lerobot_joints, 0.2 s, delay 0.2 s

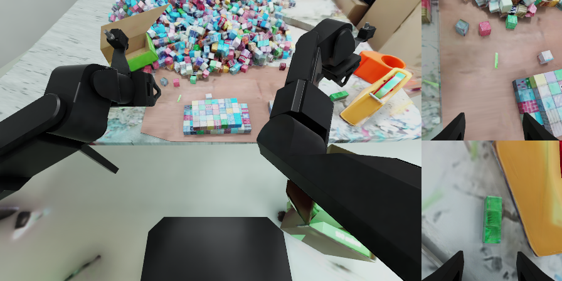R joints -49 -10 -30 -60 61 -43 86, 646 -369 76, 0 -60 -80, -91 -33 24, 43. L joints 38 -44 -53 128 50 58 -65, 533 180 133, 65 -23 -72, -15 -97 17, 49. Torso joints 152. Base. Camera 218 25 442, 50 0 -87, 0 -100 0
{"right_j1.pos": -49.2, "right_j2.pos": -10.4, "right_j3.pos": -30.3, "right_j4.pos": -59.9, "right_j5.pos": 61.1, "right_j6.pos": -43.0, "right_j7.pos": 85.9, "right_grip.pos": 43, "left_j1.pos": 37.9, "left_j2.pos": -44.2, "left_j3.pos": -52.5, "left_j4.pos": 128.2, "left_j5.pos": 50.2, "left_j6.pos": 58.1, "left_j7.pos": -64.5, "left_grip.pos": 49, "t1.pos": 152.3, "forward.pos": 0.0, "left.pos": 0.0, "turn_left.pos": 0.0}

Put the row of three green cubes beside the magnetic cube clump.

{"right_j1.pos": -50.8, "right_j2.pos": -10.8, "right_j3.pos": -34.9, "right_j4.pos": -59.0, "right_j5.pos": 62.9, "right_j6.pos": -42.1, "right_j7.pos": 83.4, "right_grip.pos": 44, "left_j1.pos": 37.9, "left_j2.pos": -44.2, "left_j3.pos": -52.5, "left_j4.pos": 128.2, "left_j5.pos": 50.2, "left_j6.pos": 58.1, "left_j7.pos": -64.5, "left_grip.pos": 50, "t1.pos": 152.3, "forward.pos": 0.0, "left.pos": 0.0, "turn_left.pos": 0.0}
